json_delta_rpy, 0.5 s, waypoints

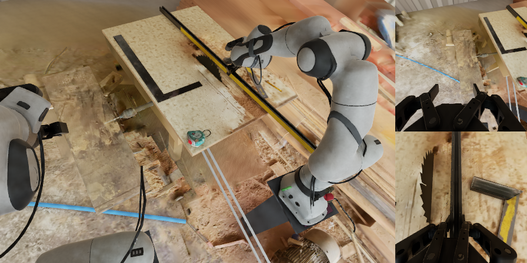R 700 -411 42, 27 7 -96, 22 -97 -1, 30. L 344 449 397, 47 1 -88, -1 -100 -1, 88. Camera -75 253 992, 43 -30 -85, -39 -91 12

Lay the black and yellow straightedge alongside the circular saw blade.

{"right": {"position": {"x": -2.9, "y": 3.0, "z": -5.6}, "rotation": {"roll": 0.8, "pitch": -0.5, "yaw": 0.9}, "grip": 0.00}, "left": {"position": {"x": 0.0, "y": 0.0, "z": 0.2}, "grip": 1.00}}
